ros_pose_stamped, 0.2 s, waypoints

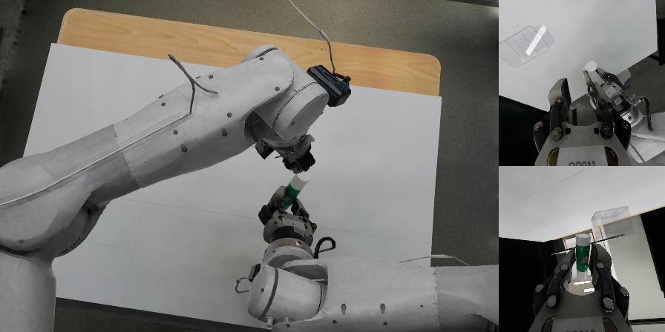R 420 -30 120, 73 7 -68, 15 96 25, 24. L 464 -20 225, -2 -11 -99, -60 -79 10, 44. Camera 175 -1 1158, 27 4 -96, 14 -99 0
right_pose: {position: {x: 0.4205, y: -0.0304, z: 0.1198}, orientation: {x: 0.118, y: 0.909, z: 0.089, w: 0.389}}
right_gripper: {position: 0.0244}
left_pose: {position: {x: 0.4641, y: -0.0195, z: 0.2251}, orientation: {x: 0.946, y: -0.319, z: 0.007, w: 0.057}}
left_gripper: {position: 0.0442}

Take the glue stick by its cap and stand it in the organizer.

right_pose: {position: {x: 0.4309, y: -0.0123, z: 0.1249}, orientation: {x: 0.050, y: 0.897, z: 0.085, w: 0.432}}
right_gripper: {position: 0.0122}
left_pose: {position: {x: 0.4645, y: -0.0192, z: 0.2254}, orientation: {x: 0.946, y: -0.319, z: 0.006, w: 0.056}}
left_gripper: {position: 0.0448}
